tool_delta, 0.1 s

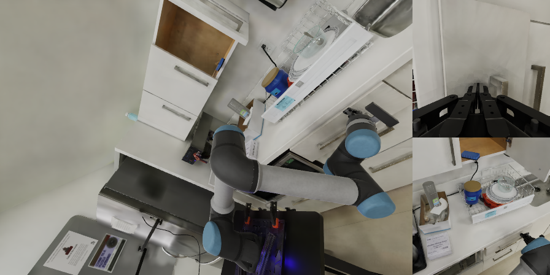R 153 626 671, 40 47 79, -20 88 -42, 1. Camera 551, -31 16 94, 45 89 0

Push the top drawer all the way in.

R498496511500500500499
